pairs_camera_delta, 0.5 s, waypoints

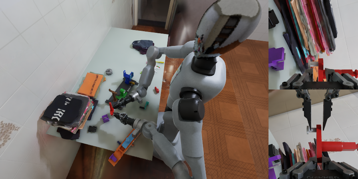R -173 149 989, -81 41 -42, -8 -79 -61, 10. L -151 189 942, -86 -26 43, -7 -79 -61, 23. Camera 1041, 0 -57 -82

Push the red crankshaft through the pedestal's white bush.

R: position x=+0 y=-22 z=-32 rotation rx=+0.1 ry=+0.1 rz=+0.0 grip=-10 | L: position x=+29 y=-33 z=-11 rotation rx=+0.1 ry=+8.0 rz=+9.4 grip=+1
